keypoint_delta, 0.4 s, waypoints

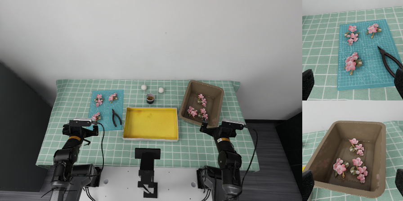R 296 706 306, 10 47 88, 99 6 -15, 100. L -332 721 307, -8 56 82, 99 13 1, 100. Camera 926, -1 86 52, 100 1 0

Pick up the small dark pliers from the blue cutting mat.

R475454586477530473478537488 L489468616489547442533557462
